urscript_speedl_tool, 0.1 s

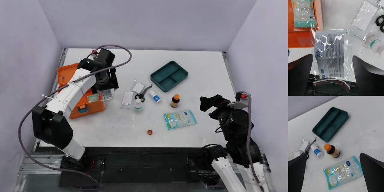R 315 673 393, 0 19 98, 90 42 -8, 86. L -163 744 493, -8 90 42, 96 -4 27, 69. Camera 940, 3 85 52, 100 -3 0

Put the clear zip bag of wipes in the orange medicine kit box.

speedl(in_tool([0.000, 0.000, 0.000, 0.00, 0.00, 0.00]), a=5) # right
rq_move(0) # right
speedl(in_tool([0.130, -0.212, 0.041, -0.02, 0.06, -0.15]), a=5) # left
rq_move(83) # left
